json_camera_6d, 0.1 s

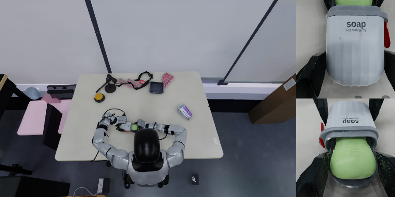R -101 214 1174, -90 11 43, 16 -83 54, 55. L -170 205 1175, 59 49 64, -12 83 -54, 67. Camera 1133, 0 -52 -85
{"right": {"position": [-0.101, 0.214, 1.174], "rotation": [-0.415, -0.546, -0.727, 0.155, -0.830, 0.535], "gripper": 0.055}, "left": {"position": [-0.170, 0.205, 1.175], "rotation": [0.797, -0.246, -0.552, -0.116, 0.834, -0.539], "gripper": 0.067}}

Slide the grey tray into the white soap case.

{"right": {"position": [-0.102, 0.213, 1.173], "rotation": [-0.415, -0.546, -0.727, 0.155, -0.830, 0.535], "gripper": 0.070}, "left": {"position": [-0.170, 0.205, 1.175], "rotation": [0.798, -0.245, -0.551, -0.115, 0.835, -0.539], "gripper": 0.026}}
